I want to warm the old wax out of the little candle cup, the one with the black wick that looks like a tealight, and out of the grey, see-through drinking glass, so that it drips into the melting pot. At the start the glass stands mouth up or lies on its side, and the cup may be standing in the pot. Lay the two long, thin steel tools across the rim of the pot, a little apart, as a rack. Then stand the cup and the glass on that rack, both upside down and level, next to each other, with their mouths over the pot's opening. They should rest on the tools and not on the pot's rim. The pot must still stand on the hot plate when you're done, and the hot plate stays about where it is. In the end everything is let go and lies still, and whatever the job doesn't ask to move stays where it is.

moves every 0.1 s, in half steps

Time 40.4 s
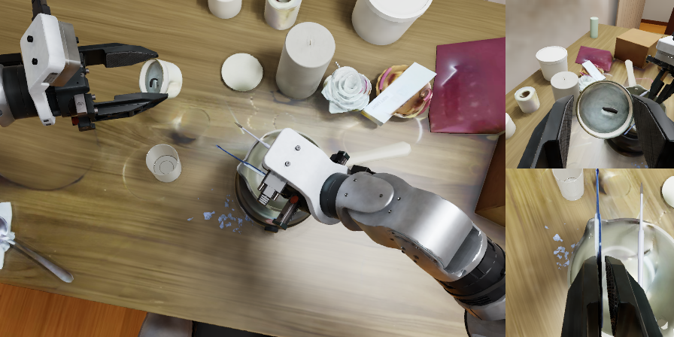C576 R516638281446577534555501584005e570605239 L486605301594522526526501403042e431605245

R523490512505504505497
R514490509503504504497
R512494510505506505497
R510496508505506505497
R514498509505508505497
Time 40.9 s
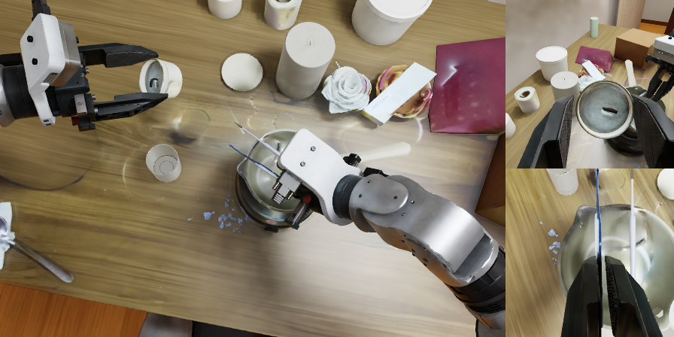C576 R519640281446576535557502582005e573605237 L486605301594522526526501403042e431605245

R513496514507508505497
R511494512507506505497
R506490511507504505497
R502486510505502503497
R502486510
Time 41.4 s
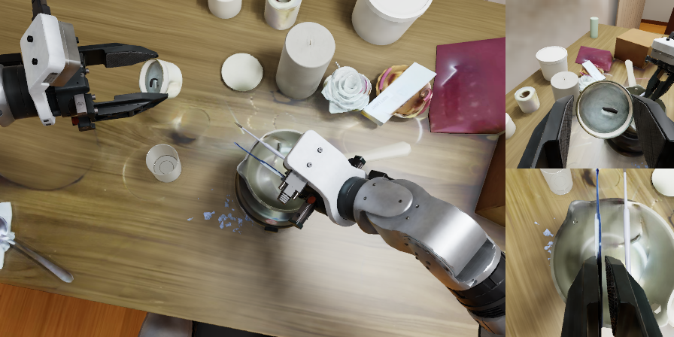C576 R520641282446575538559502581005e574606235 L486605301594522526526501403042e431605245

R502486510
R502488508
R502488508
R501492506
R501494504
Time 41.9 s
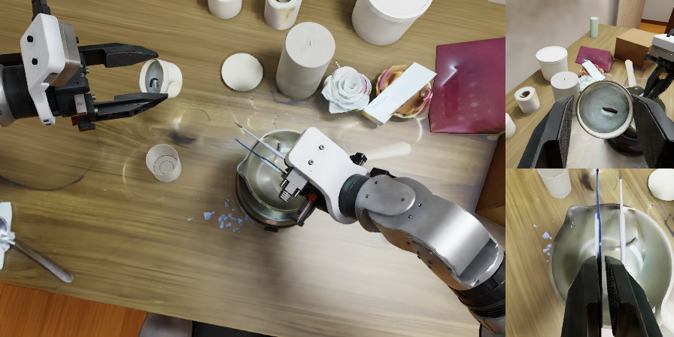C576 R520639282446574539559501581005e574606235 L486605301594522526526501403042e431605245

hold
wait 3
R496510503
R493518504
R493520504
R494522501
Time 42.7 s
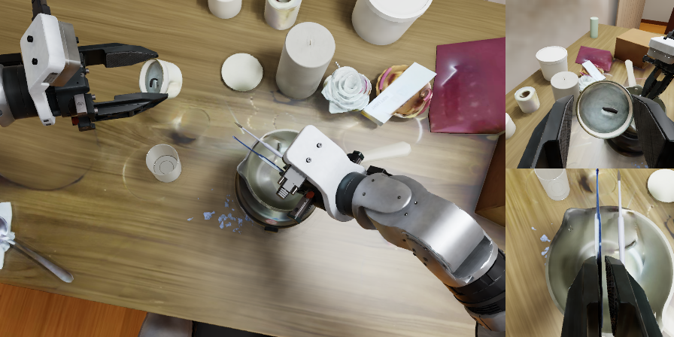C576 R520641283445574539559501580005e573607235 L486605301594522526526501403042e431605245

R494520501
R492522502
R494518501
R496516501
R498516498
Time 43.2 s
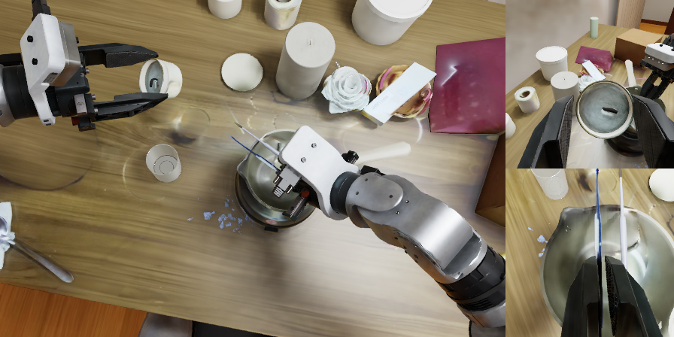C576 R519643284445574539560501580005e572608236 L486605301594522526526501403042e431605245

R498516498
R498514498
R496510499500500500514
R495508497500500500507
R495508495
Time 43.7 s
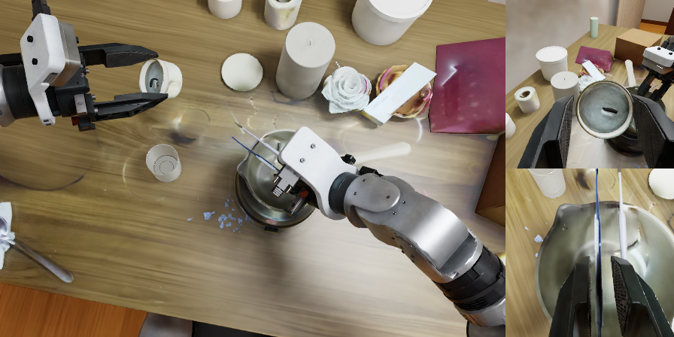C576 R519645285446574540560501580013e572609236 L486605301594522526526501403042e431605245

R497506495
R495504495
R495502497
R498502498
R500502498
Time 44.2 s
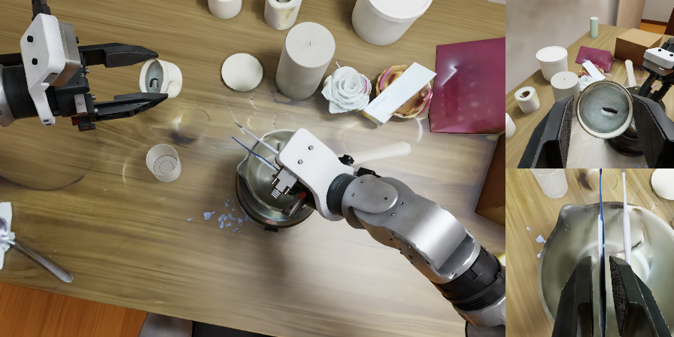C576 R518645284445574540560501580011e572609236 L486605301594522526526501403042e431605245

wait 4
R502490498 L502500500492502491490
R504478497 L504500499482502481490
R504472497 L504502499479502478490
R500466498 L507504495475504474490
R496464493497498505500 L511506494472504471490
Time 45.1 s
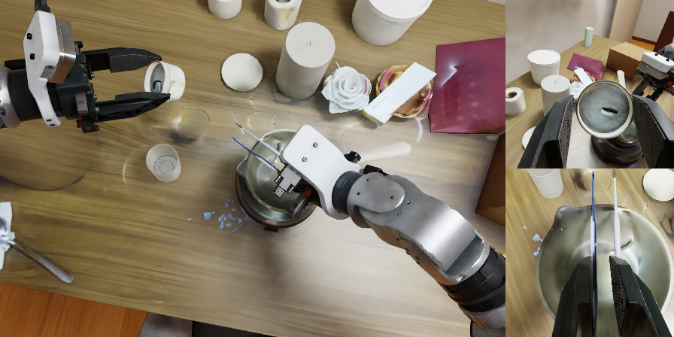C576 R520641285448574541560498580011e573608236 L487606300596513523524486404042e431608246

R497464495497496517500 L516510491469504465490
R495466495498492529500 L520512490469504465490
R492470500500490541500 L522512489471504467490
R495470505502490542500 L526510487474504471490
R500476512506494531500 L520508490481502477490
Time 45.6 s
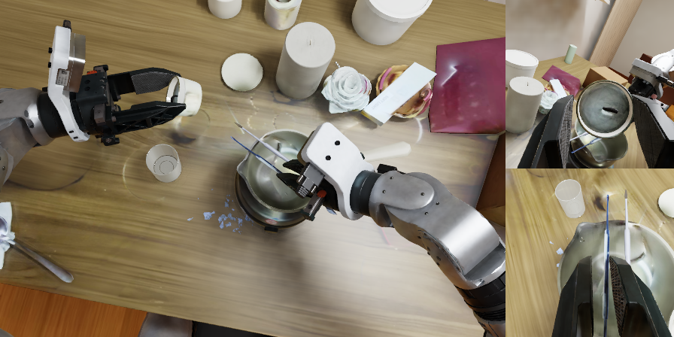C576 R519637283430562536554513583011e575608232 L491610299598496521517460410042e433615245

R500476512506494529540 L520508488484502479490
R498478511506492529540 L522510487483504477490
R500478510506494529539 L524510487483504477490
R500478510506494529520 L524510487483504477490
R497480507506492531508 L524514485482502479490
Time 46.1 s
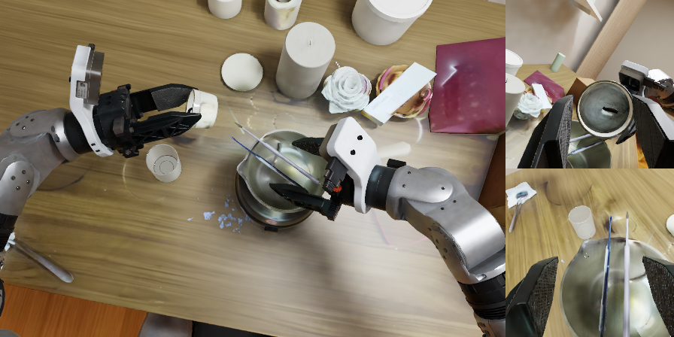C576 R519634284417546533546522586063e576612229 L495614297596484522510447416042e435621244

R498480509504492532500 L526516485481502477490
R498480509506492531500 L527514482481504477490
R498480509506494529500 L527514482483504477490
R499482506505494527500 L525514483484504479490
R499484506504496522500 L520510486489502484490
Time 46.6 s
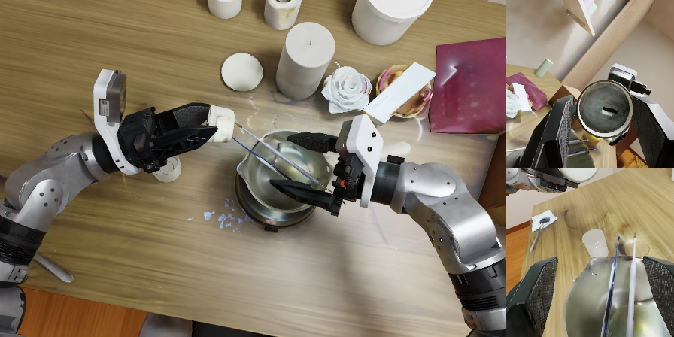C576 R518632285408526529536529589064e574616229 L500618294593473524501435424042e437627241

R499484504504496520500 L518508486489502486490
R499484504504496520500 L520508486489502486490
R498484502502496522500 L521510484489504484490
R498484502502496520500 L519508484489504486490
R498486502502496520500 L518508486489504486490e520528488
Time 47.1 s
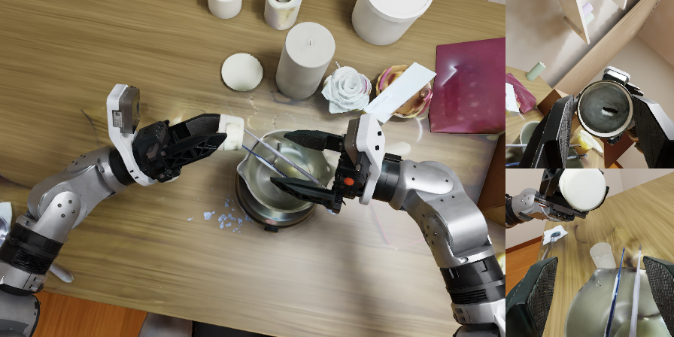C576 R517630286405514526530532590064e572619230 L503620293590466528495429429042e440632239

R498486502503498514500e490516502 L514504487492504489490e518524488
R498486502503498514500 L512504487494502491490
R498486502503498514500 L510506488495502493490
R498486500503496514500 L513504485494502491490
R498486500503498516500 L514504487494502489490
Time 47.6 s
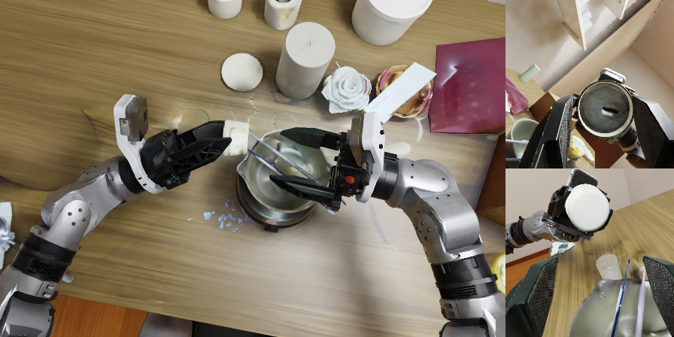C576 R517629286403505525525534591064e570622230 L504622292587462530491426433042e442635237

R498486500503496516500 L515504485494504489490
R498484500503496516500 L515502485493504487490
R498484500503496514500 L513504485494504489490
R496480499503496516500 L511502486491502487490
R496480499504496520500 L511500486491502485490
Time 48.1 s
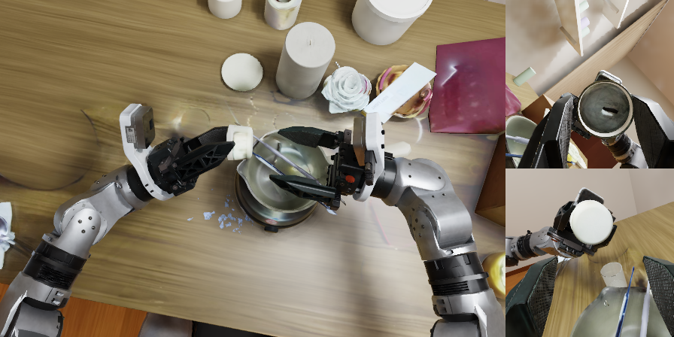C576 R516627286403497522520535592064e569624231 L505623291584458534487424437042e444638235

R496478499504496522500 L513498485491500484490e524524479
R498478498502496522500 L513498485491500484490e526524478
R498476498503496524500 L511500486493500485490
R498478498502498520500 L509500486496502493490
R500480500501500516500 L512498487499504494490
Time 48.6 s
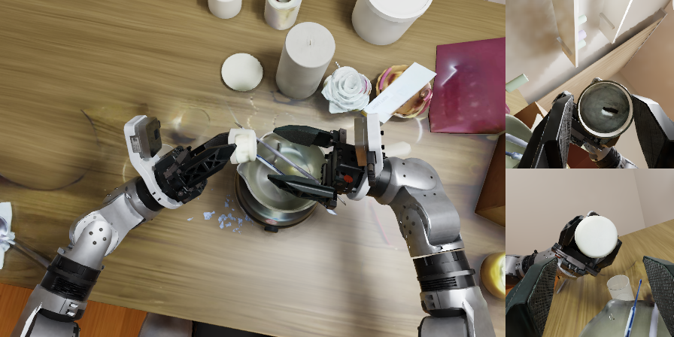C576 R515626286403487520514534593064e566626232 L506624290579452539481421441042e448641231

R502482500500500510500 L510496488
R500484500500498510500 L510496488
R500486498500498508500 L510496488
R500486500500498508500 L510496488
R500486498501500506500 L508498490
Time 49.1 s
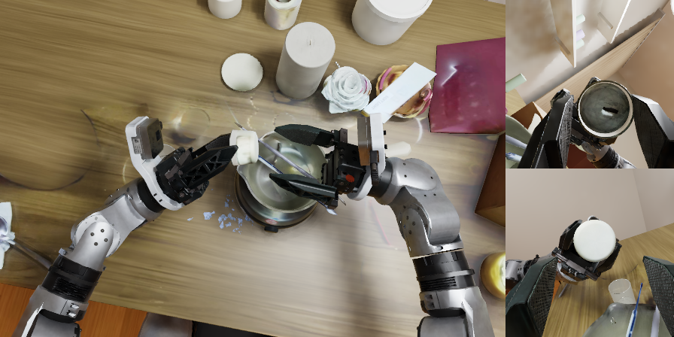C576 R515625286403484520513535593064e566626232 L506623290579452538480422441042e448642231

R498490498 L507498493
R498496498 L503500495
hold
hold
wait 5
R485498499
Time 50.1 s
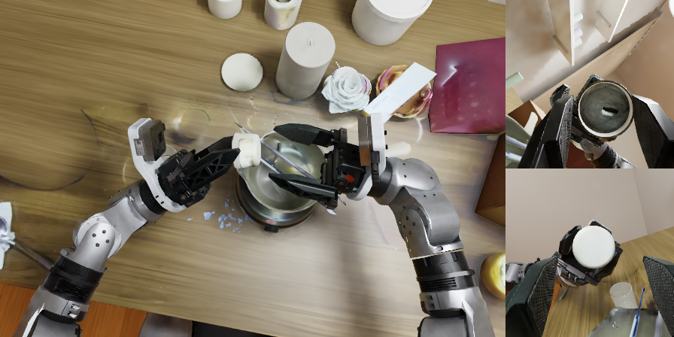C576 R515624285404482520513535593064e566626231 L507623289579451537479422441042e448642231

R473496499
R473496497
R473496497500498502500
R475498499
R475498499
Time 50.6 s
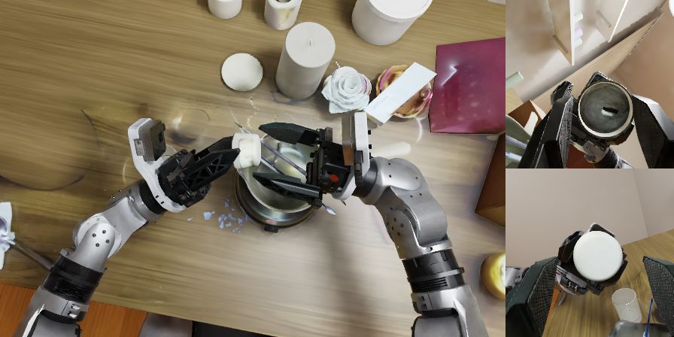C576 R511623286404482520513535593064e565627232 L507623289579451537479422441042e448642231

R480498500
R484498499
R484498499
R482496500
R484498499
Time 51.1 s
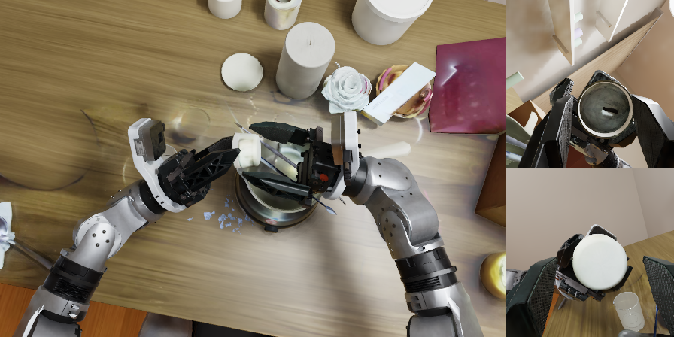C576 R507623286404481521513535593064e564627232 L507623289579451537479422441042e448642231

R485498499
R488498500
R490498500502498500460
R492498500502498500460
R496500499500500500460
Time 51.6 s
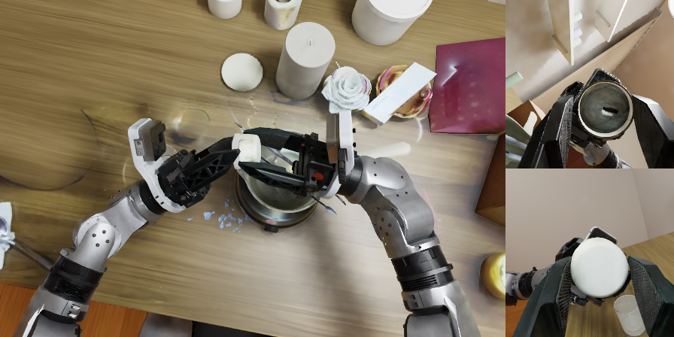C576 R506623286404481521513535593040e563628233 L507623288579451537479422441042e448642231

R495500497502498500461
R495500497502498500461
R495500497502498500461
R495500497
R495500497
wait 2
L500500502500500502515
L500500502500500502515
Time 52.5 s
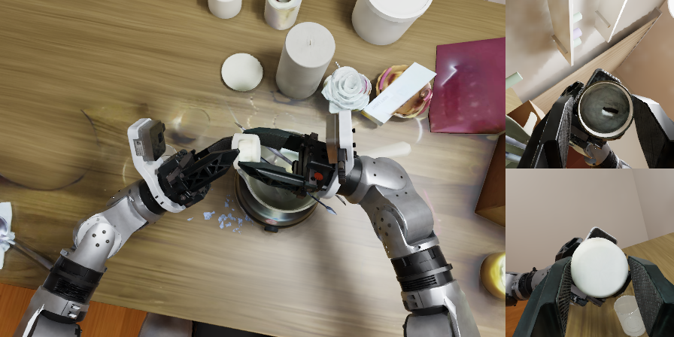C576 R506623286404480520512535593040e563628233 L507623289579451537479422441048e448642231

L500500500500500500513
R503502504
R503504504
R503502504
R505502503
R514496507 L491504496
R522490510 L480510494
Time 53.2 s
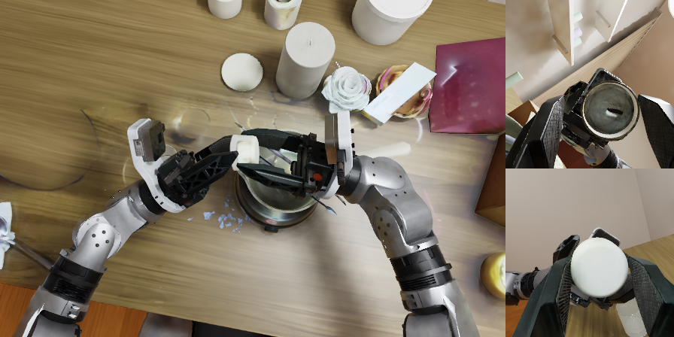C576 R506622286404481519512534593040e563627233 L506623288579451537479422441055e448641231

R522490510 L478512494
R522496508500500492490 L481510496504500509500
R519502504502500481490 L483508497507500517500
R521508504504500469490 L489506498511500526500
R518516498506500460490 L496502499514502530500
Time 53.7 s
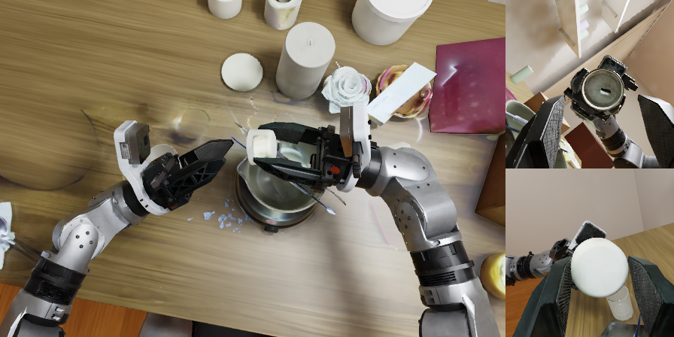C576 R511622287402493519516530594040e566623234 L503626287584458535487422438055e444639230

R518520498506498456490 L500502502515502536500
R520522498505498454490 L501500504518502537500
R522522498505500454490 L503498504518500537500
R526524497505500452490 L503500504517500535500
R528524497503500453490 L505500503517500535500
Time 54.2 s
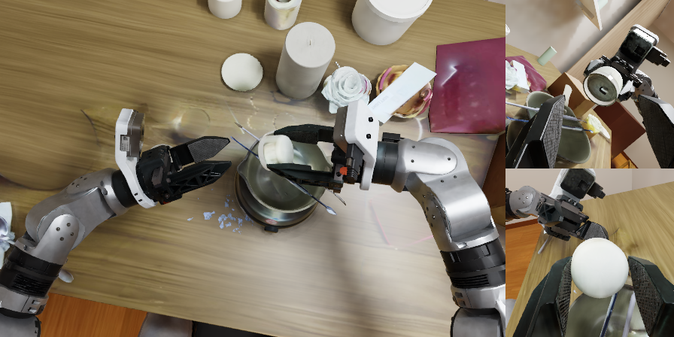C576 R515626286404522518523519595040e571615234 L503627287593477529504428431055e439634233

R528524497501500455490 L503500504519500535500
R522518498500502469490 L501498504513500524500
R520516496498502472490 L499498504513498522500
R522512498500502471490 L499498504513498522500
R522510498500502471490 L499498504515498524500
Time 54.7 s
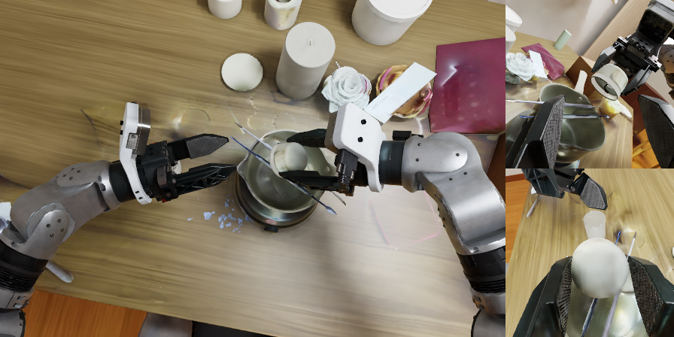C576 R519629285414548517525511596040e573608235 L504628287596495526517438424055e436630236

R522512498500504471490 L499498504514498522500
R522510498498504472490 L497500505514498522500
R522510498498504472490 L496500503514498522500
R518508500498504478490 L497500505512498518500
R518508500498504480490 L496500503511498516500
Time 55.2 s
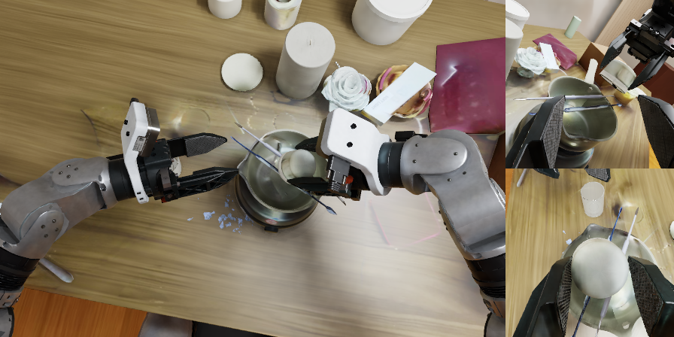C576 R522631283424563516527508596040e574604235 L504629287596507525525447419055e434627237

R518506500498504478490e499492504 L495500505511498516500
R520506500500504478490 L495500503512498518500
R518504500500504478490 L495500505511498516500
R513500502501504484490 L497498505509498513500
R515504501498506482490 L495498505511498514500
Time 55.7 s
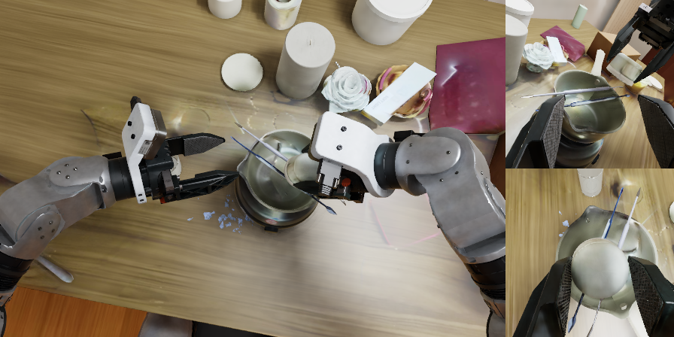C576 R524632282434574515527505596040e573601236 L504630286595516525530455416055e433625238

R516506501496506480490 L495500503511498516500
R518506500497506476490 L495502503514498520500
R518508500497506476490 L495500505514498518500
R514510499495506476490 L493500505514498518500
R511512502495506476490 L493498505514496518500
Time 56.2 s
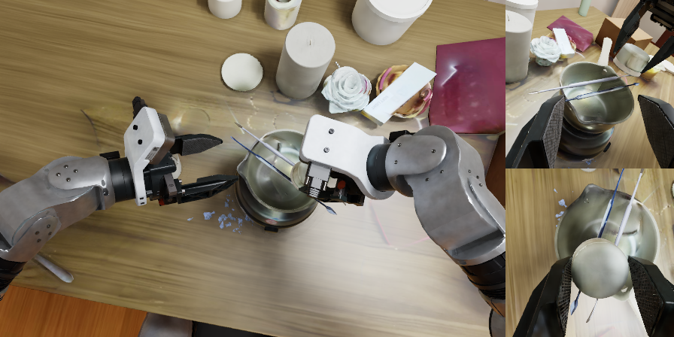C576 R526634281448584514529502596040e572598238 L504631285593526526534466412055e432622239

R511512502495506474490 L495498507514496518500
R513512504495506476490 L495496507513498516500
R511508504497506484490 L494496509510498510500
R509504506499506494490 L493498507507496507500
R507500507 L494496509505496503500
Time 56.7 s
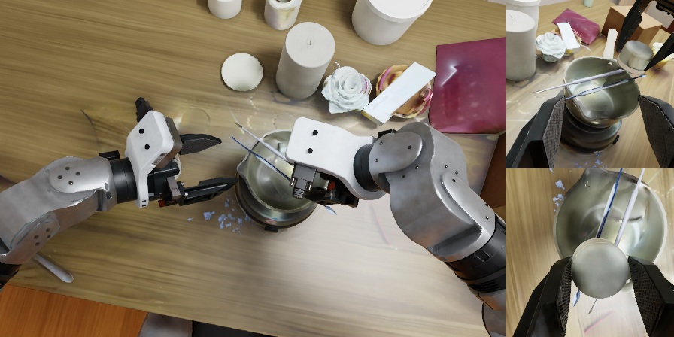C576 R527636280458590512530502595040e569596241 L504631285591532527536474410055e431620239

R506498509 L496496509
R506498509 L494496509
R506498509 L494496509
R504498507 L494496509
R503498504 L495496507
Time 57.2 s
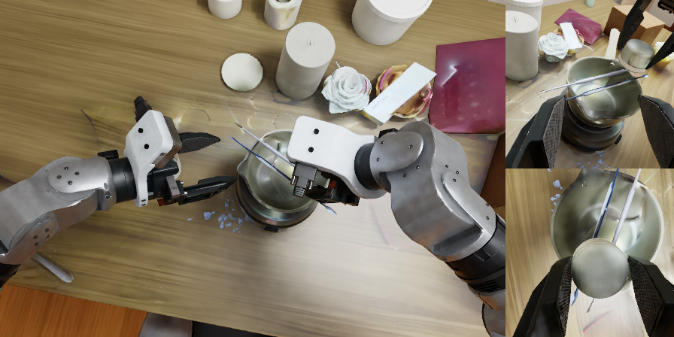C576 R527635281458590513531501595040e569596241 L503631286590532529537475411055e431620239

L497498505
hold
hold
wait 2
R498510502
R497520505
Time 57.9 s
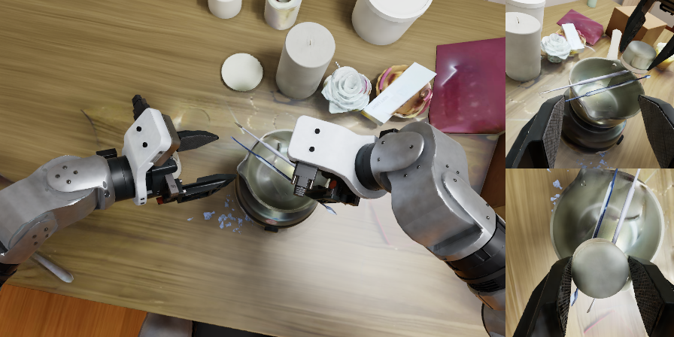C576 R527636281458590513532502595040e569596241 L503631286590532529538475411055e431620239

R497518505
R497516505500498498490
R499516504
R499520504
R498516502
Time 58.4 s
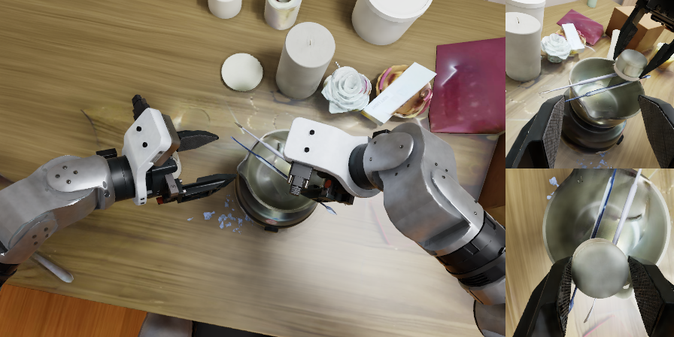C576 R527639282458590512531502595040e569598241 L503630286590532529538475411055e431620239

R498514502
R498512502
R498510500
R498508500
R498508500500500498514
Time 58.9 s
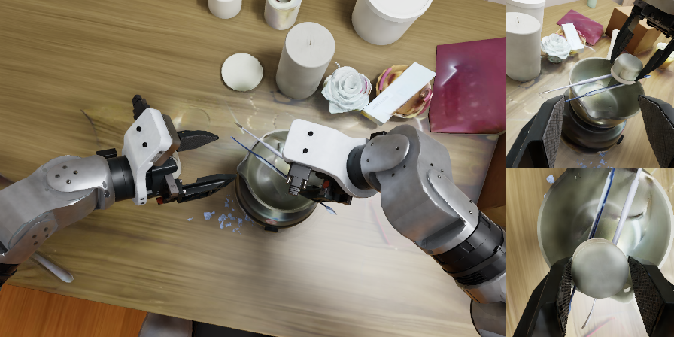C576 R527642282459590512532502595040e569599241 L503630286590532529538475411055e431620239

R498506500
R498504500500500500511
hold
hold
hold
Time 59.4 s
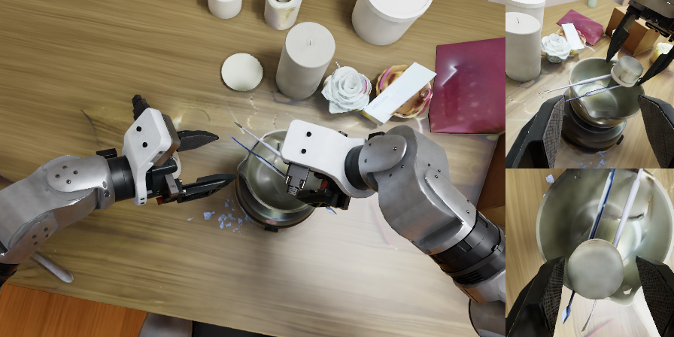C576 R527642282459590512532501595052e568600242 L503630286590532529538475411055e431620239

hold
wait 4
R500490498 L498502500504500507517
R502478498 L496506501507500517517
R504468497 L494510501511500524510
R502464498501498504500 L490520502510500529500
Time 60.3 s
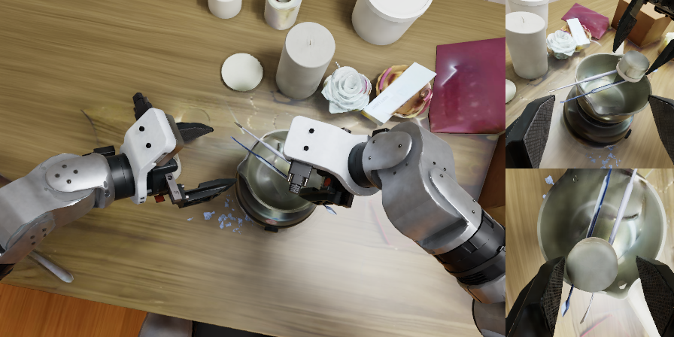C576 R527639282459590513532500595052e568598242 L502631287587539531539483410071e431617240

R495464497500496508500 L485528505511498533500
R491468498500496508500 L483530505510498529500
R487474498501494514500 L481530506507498525500
R486478501502492518500 L479530508505498524500
R482480500503490524500 L477530509505498524500
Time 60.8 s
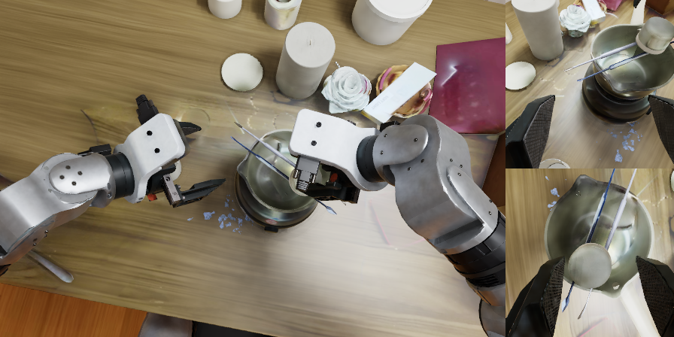C576 R526634283453587514528500596052e569597241 L498636288578552534542497409071e430614241

R479480498501490524500 L475532509505498524500
R483484497500494518500 L483522505503498516500
R481484498500494518520 L482520504503500514500
R479488496498494521520 L480522504503500514500
R475486497499492525512 L475526507502498518500
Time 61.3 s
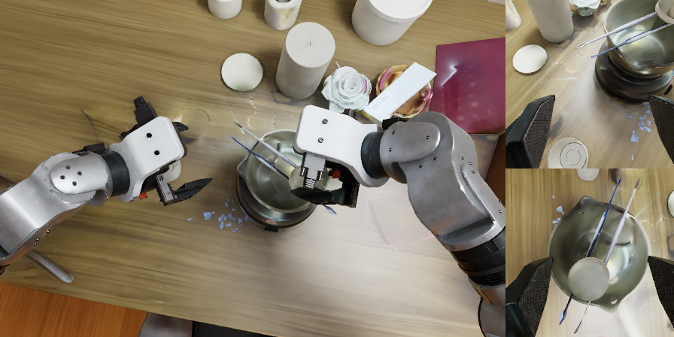C576 R524633284443581513524501597071e570599240 L494640290571560537542505410071e430612241

R473484497499490525500 L475528509502498518500
R477484496500492520500 L477524507501498516500
R475484497498492523500 L475524507501498514500
R475484497499494525500 L473524507499496515500
R471484498497494527500 L471526508499496516500
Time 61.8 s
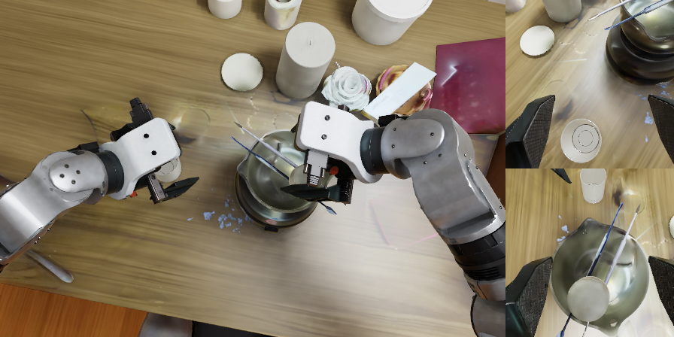C576 R520632285433573512520503598072e570602240 L490644291564567538542510410071e429611241

R471482498498492529500 L471528506500496518500
R477484496498494521500 L478518504500498512500
R477482496498494523500 L476518505498498513500
R477480496497494525500 L474518505496496513500
R473480497498494529500 L473520505495496515500
